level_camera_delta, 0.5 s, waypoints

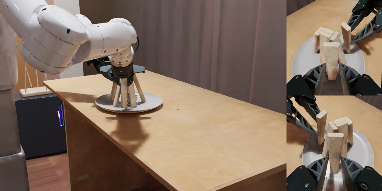R -71 273 1105, 1 73 69, 100 0 -2, 24. L -115 271 1190, 59 72 -36, -52 0 -85, 24. Camera 370, 0 27 96, 100 1 0

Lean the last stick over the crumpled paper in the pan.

R503505510500500500476 L508507498500500500476
